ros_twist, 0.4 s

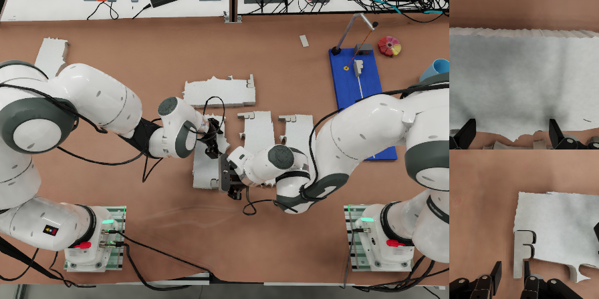R 139 33 56, -2 43 -90, 100 2 -1, 32. L 312 53 30, -1 -40 -92, 100 -3 0, 88. Camera -64 18 1047, 33 2 -94, -1 -100 -2

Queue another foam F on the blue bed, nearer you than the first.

right_twist: {linear: {x: 0.001, y: 0.001, z: 0.001}, angular: {x: 0.00, y: 0.00, z: 0.00}}
right_gripper: {position: 0.031}
left_twist: {linear: {x: 0.001, y: 0.001, z: 0.000}, angular: {x: 0.00, y: 0.00, z: 0.00}}
left_gripper: {position: 0.088}
